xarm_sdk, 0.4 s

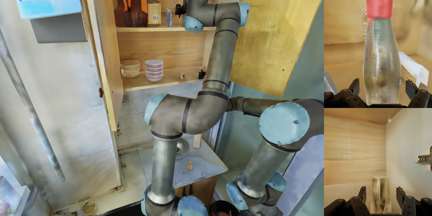R 571 -187 768, 94 -34 9, -34 -94 0, 56. L 610 -39 1081, 89 -32 -31, -34 -94 1, 82. Camera -269 436 1055, 82 -31 -49, -35 -94 0
right.set_servo_cartesian([571.1, -186.8, 767.8, 2.4, -85.1, 157.8])
right.set_gripper_position(548)
left.set_servo_cartesian([610.3, -39.3, 1081.4, 178.9, -71.7, -18.6])
left.set_gripper_position(793)

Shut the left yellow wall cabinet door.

right.set_servo_cartesian([559.5, -181.4, 767.7, 0.8, -85.1, 159.4])
right.set_gripper_position(543)
left.set_servo_cartesian([586.3, -30.0, 1091.1, 179.1, -71.5, -18.9])
left.set_gripper_position(790)
